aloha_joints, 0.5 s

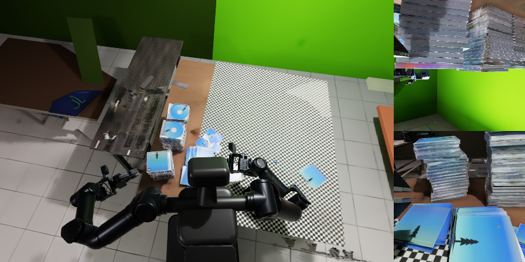R joints 5 -44 20 -122 -134 46 -40, 273 -36 154, 12 84 -52, -8 -52 -85, 8. L joints 49 55 35 -91 97 68 -62, 237 380 184, 50 -87 0, 0 0 100, 24. Camera -170 34 1365, 49 0 -87, -2 -100 -1
[0.863, 0.969, 0.603, -1.591, 1.693, 1.183, -1.085, 0.23, 0.081, -0.763, 0.354, -2.132, -2.336, 0.807, -0.699, 0.07]

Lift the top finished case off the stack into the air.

[0.863, 0.969, 0.603, -1.591, 1.693, 1.183, -1.085, 0.24, -0.124, -0.566, 0.544, -2.062, -2.341, 0.755, -0.858, 0.00]
